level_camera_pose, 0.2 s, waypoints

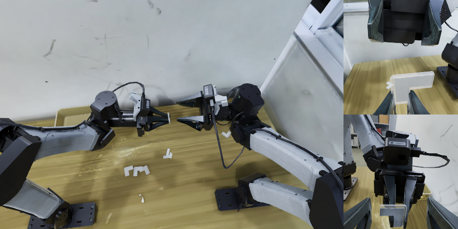R 57 454 308, -100 0 -2, -2 -10 99, 56. L 12 508 313, 100 2 4, 4 1 -100, 15. Camera 729, 5 84 54, 100 -6 0
R514614327400500498498490599056 L503627328600502504504501400015

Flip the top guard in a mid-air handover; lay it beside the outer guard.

R513619326400501497497503600056 L503626328600501504504497400010
